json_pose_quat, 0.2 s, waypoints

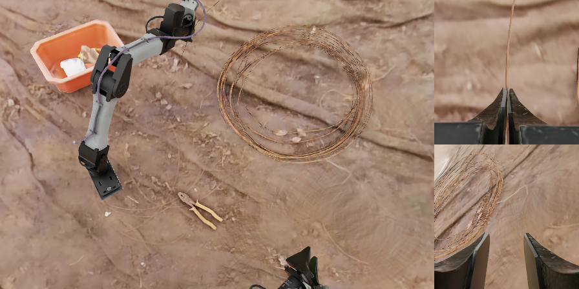R 443 -299 260, 97 22 -2, 17 -81 -57, 36. L 546 620 203, 74 44 -51, 53 -85 2, 1. Camera 161 -242 1381, 18 32 -93, 87 -50 0
{"right": {"position": [0.443, -0.299, 0.260], "rotation": [0.281, -0.703, 0.134, -0.639], "gripper": 0.036}, "left": {"position": [0.546, 0.620, 0.203], "rotation": [0.126, -0.834, -0.245, -0.478], "gripper": 0.001}}

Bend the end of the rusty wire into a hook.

{"right": {"gripper": 0.035}, "left": {"position": [0.565, 0.631, 0.174], "rotation": [0.099, -0.841, -0.223, -0.482], "gripper": 0.000}}
